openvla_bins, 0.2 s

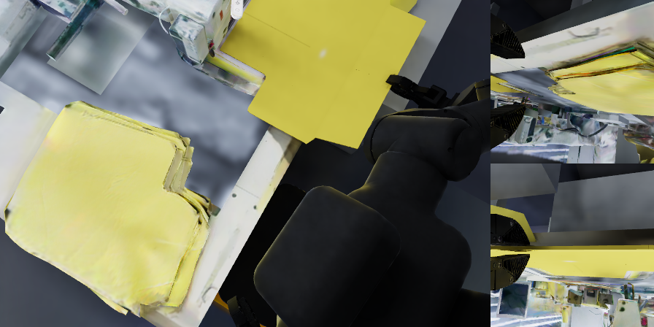R 438 -247 1167, -73 -54 43, -28 -34 -90, 10. L -20 352 987, -46 -76 45, -29 -35 -89, 57. Camera 1145, 0 -19 -98

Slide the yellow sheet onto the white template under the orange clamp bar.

115 121 132 130 124 129 0 128 128 128 128 128 128 140
